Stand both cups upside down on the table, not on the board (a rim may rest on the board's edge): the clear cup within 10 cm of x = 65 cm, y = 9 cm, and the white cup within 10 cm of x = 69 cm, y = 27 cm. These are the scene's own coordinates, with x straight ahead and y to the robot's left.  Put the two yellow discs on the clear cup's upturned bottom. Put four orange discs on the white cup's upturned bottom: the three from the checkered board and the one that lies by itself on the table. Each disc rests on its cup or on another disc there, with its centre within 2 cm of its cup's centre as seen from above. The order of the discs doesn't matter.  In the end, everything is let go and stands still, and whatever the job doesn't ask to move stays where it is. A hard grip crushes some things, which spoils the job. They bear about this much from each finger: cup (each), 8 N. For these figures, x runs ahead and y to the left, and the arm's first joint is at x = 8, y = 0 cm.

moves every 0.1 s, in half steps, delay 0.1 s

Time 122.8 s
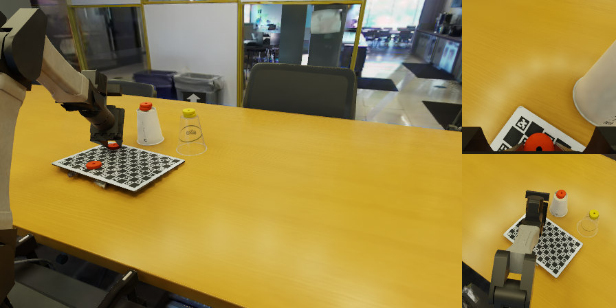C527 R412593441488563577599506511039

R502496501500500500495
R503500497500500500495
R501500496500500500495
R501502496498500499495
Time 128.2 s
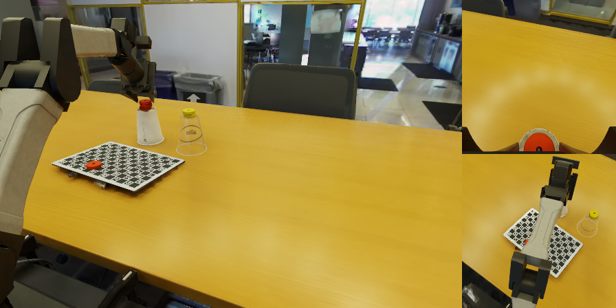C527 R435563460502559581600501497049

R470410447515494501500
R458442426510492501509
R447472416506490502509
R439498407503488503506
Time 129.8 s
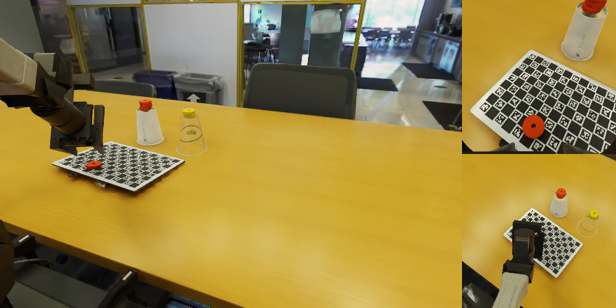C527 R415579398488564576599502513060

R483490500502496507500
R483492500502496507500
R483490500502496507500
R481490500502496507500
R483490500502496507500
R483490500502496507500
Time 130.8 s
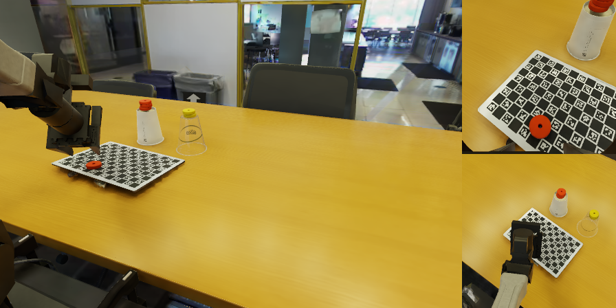C527 R412578398485564576599505515060

R501494503
R501496503
hold
hold
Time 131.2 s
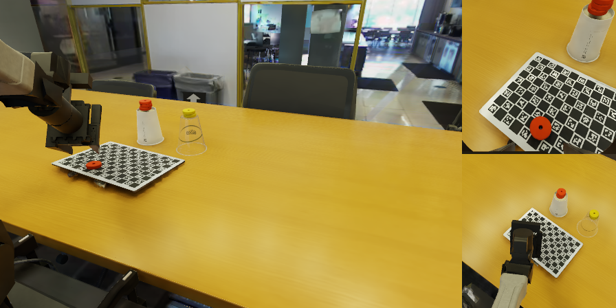C527 R412578398485563576599506515060

hold
R501502509
R500506519
R498516535502500501500
R494528553
R495542557
R496544554
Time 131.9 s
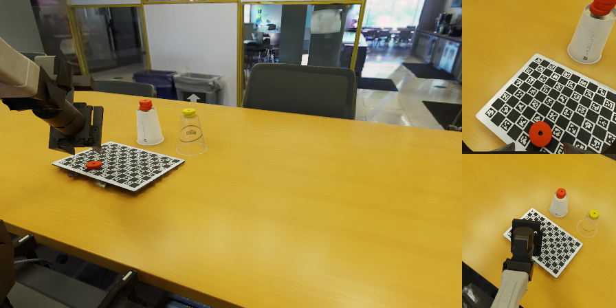C527 R412580402485563576599506515060

R498540537
R496538528
R497530520
R500532511500500500500
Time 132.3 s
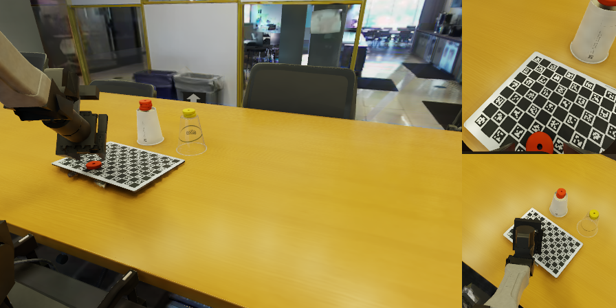C527 R411586406485562577599506515060

R499534502
R501536496492500499500
R501536492490500499500
R501536492490500499500
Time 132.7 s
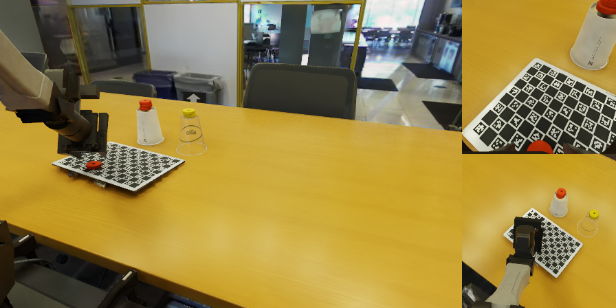C527 R411585408485559579599505515060

R501536492490500499500
R501536492490500499500
R501530492492500499495
R500516494496500501495
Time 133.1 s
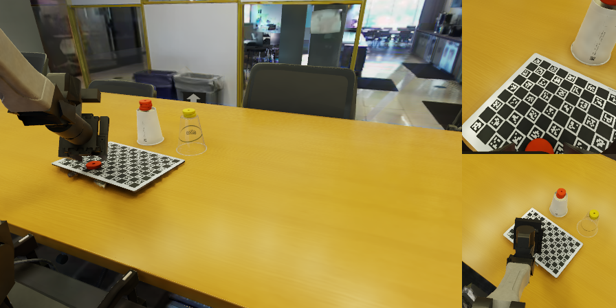C527 R411588408485561578599506515060

R501506496498500499495
R501504496498500499495
R501504496498500499495
R501504496498500499495
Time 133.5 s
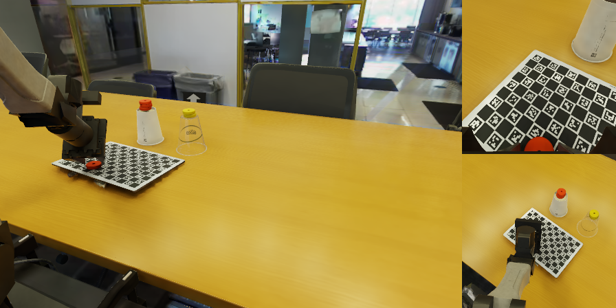C527 R411589407485562577599506515047

R501504496498500499495
R501504496498500499495
R501502498498500499495
R501502498498500499495
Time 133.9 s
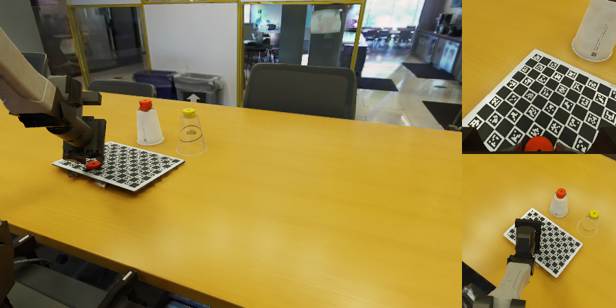C527 R411590407485562577599506515039

R501502498498500499495
R501502498500500500495
R501502498500500500495
R501482503504500501508
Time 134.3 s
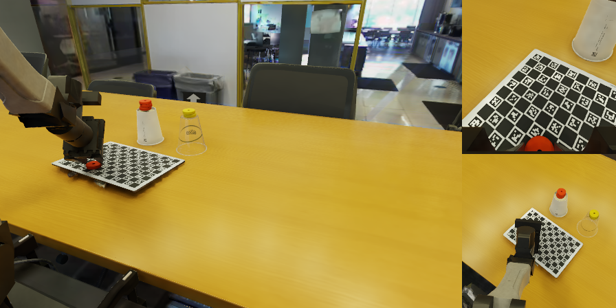C527 R411590407485562577599506515035

R502460507508500501500
R511430523511504500500
R520400541513506500500
R534382567509510499500
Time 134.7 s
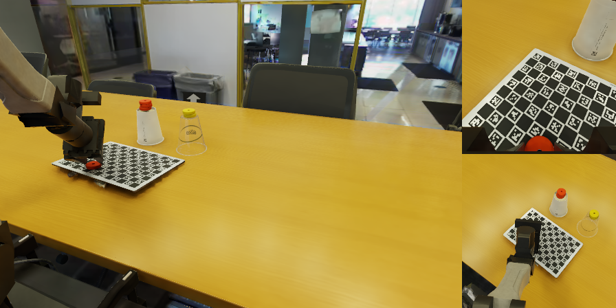C527 R411589407485563576599506515035

R544372587507512498500
R559372597506516496500
R566398589498516495500
R568428572489516494500
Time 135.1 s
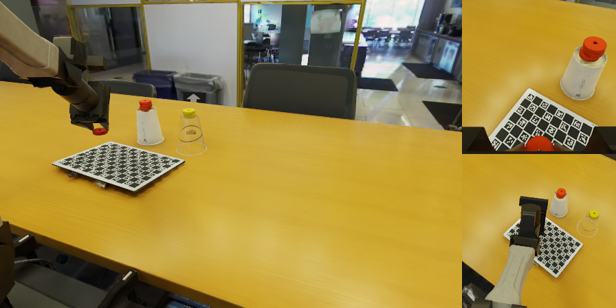C527 R414571420487558581599505512035

R569440564487516495500
R569440562489516494500
R569432562494516494500
R569434562498514493500
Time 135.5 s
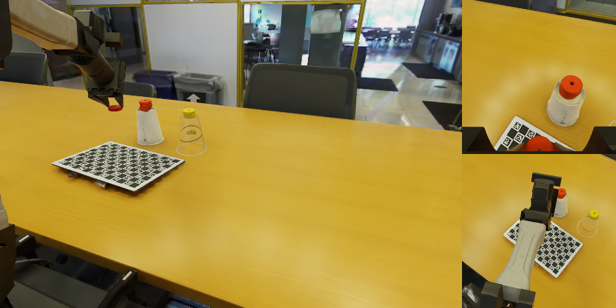C527 R422558437492559581600505505035

R568438560501514492500
R567452557501514492500
R565464557501512492500
R557488554501510492500
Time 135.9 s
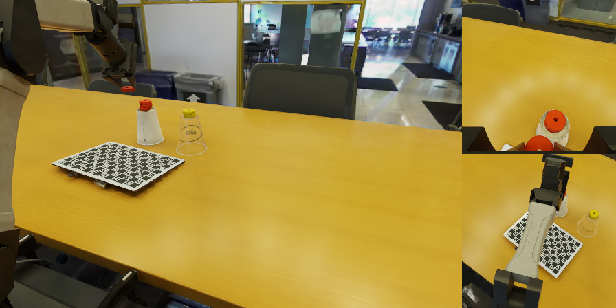C527 R428548449496556583600505501035

R549506553501510492500
R541524546503508492500
R536530542505508493500
R533536526502506494500
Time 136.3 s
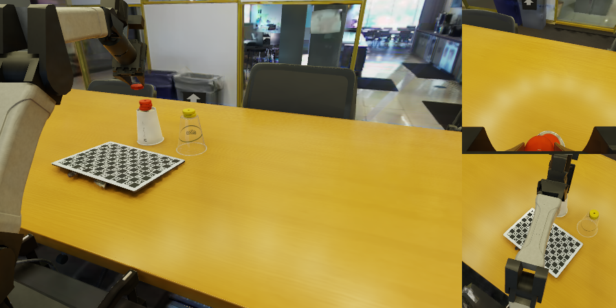C527 R431551458498556583600504499035

R533532522505506493500
R533510520509506493500
R532498518509506493500
R530494512507506492500
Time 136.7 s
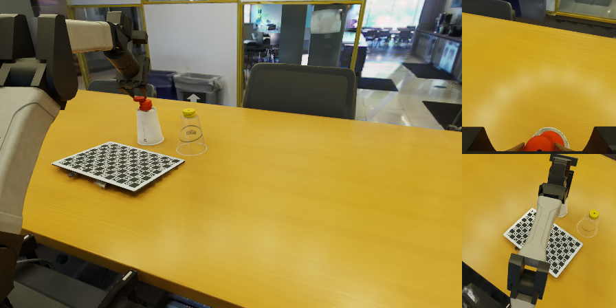C527 R431560459498559581600505499035

R526494509505506493500
R526494509505506493500
R525494509505504493500
R526494509505504493500
R525494509505504493500
R525494509505506493500
R526494509505506493500
R525494509506504494500
R520494509506504496500
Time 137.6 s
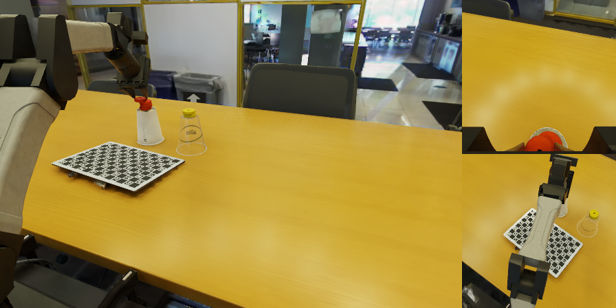C527 R432560460499559581600503498035

R517494506505504498500
R508498503
hold
R496504499
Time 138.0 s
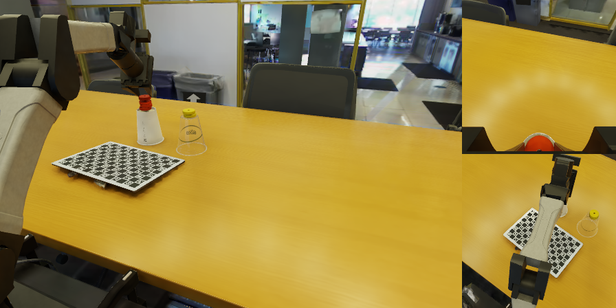C527 R435559461502556583600501496035

R494504498
R494502498
R494498498
R494500498
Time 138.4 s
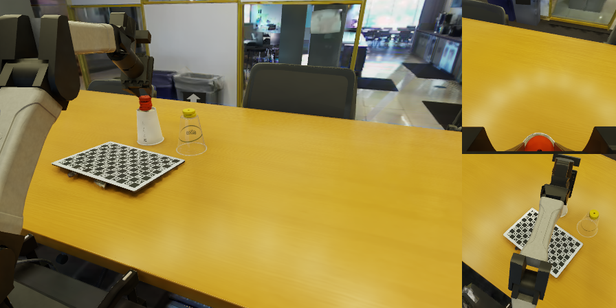C527 R435560461502557582600501496035

R494498498
R496496499
R498494499
R498494499
R498494499
R498494499
R498494499
R498494499
R498494499
R498494499500500500515
R500494500500500500515
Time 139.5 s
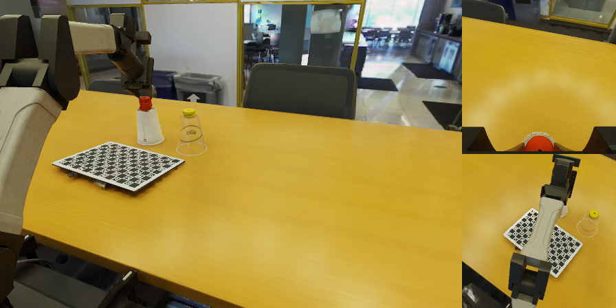C527 R435560461502557582600501496038

R500494500500500500508
R501494498
R500494500
R500494500
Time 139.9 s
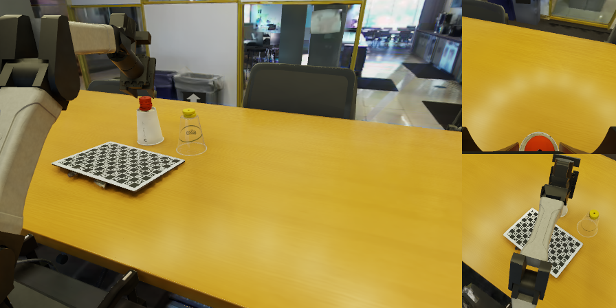C527 R435560461502557582600501496050

R500494500
R499474497504500499500
R499454496508500501500
R499428485513500500500
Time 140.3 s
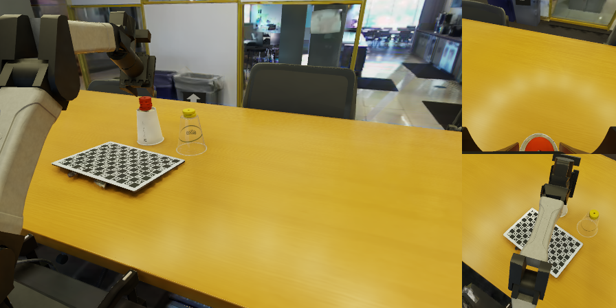C527 R435559461502556583600501496050

R498400474517500500500
R494384443518498498500
R492382419518498498500
R491400404515498499500
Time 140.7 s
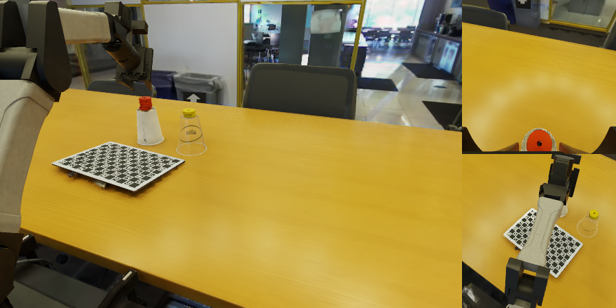C527 R434551455502555584600501496050

R493420404515500499500
R494450426513500500500
R496470446511500500500
R498498476504498499500
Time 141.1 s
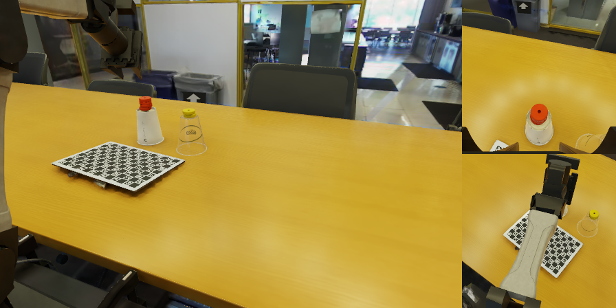C527 R433541440502552585600501496050

R499522491498498499500
R498518499
R498518499
R498516499
R500518500
R500518500
R500516500
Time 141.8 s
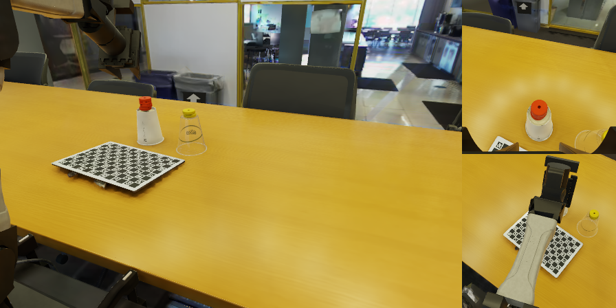C527 R433541438502553585600501496050

R498512499
hold
R501496503
R501492503
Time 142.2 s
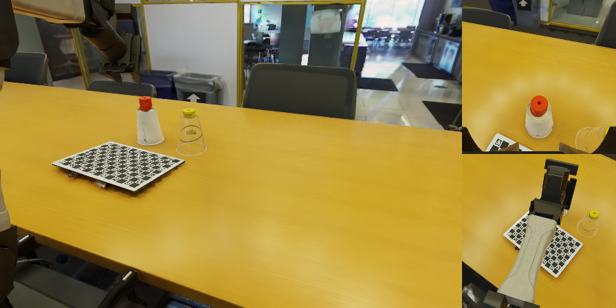C527 R433544437502554584600501496050

R499492502
R500496500
hold
hold
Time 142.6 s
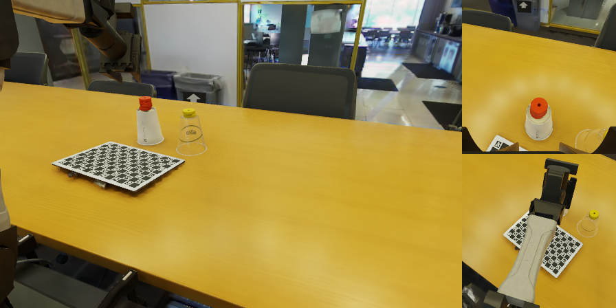C527 R433543438502553585600501497050

hold
hold
hold
hold
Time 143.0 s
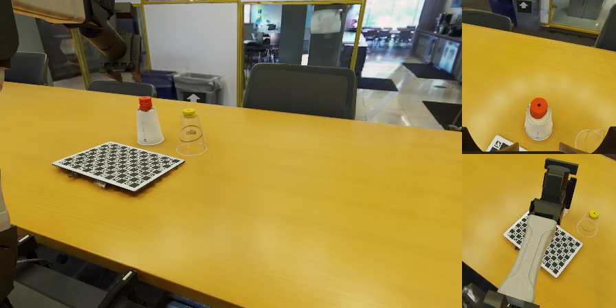C527 R433543438502553585600501497050

hold
hold
hold
hold
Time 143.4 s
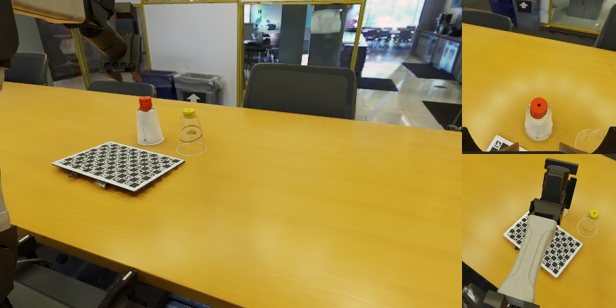C527 R433543438502553585600501497050

hold
hold
hold
hold
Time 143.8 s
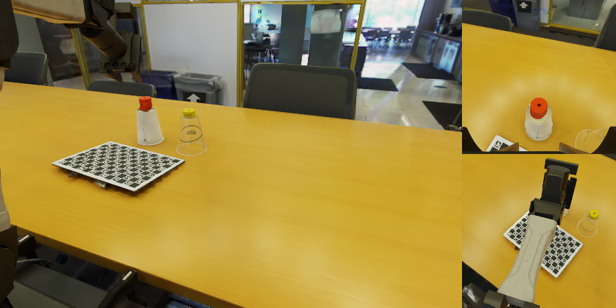C527 R433543438502553585600501497050

done
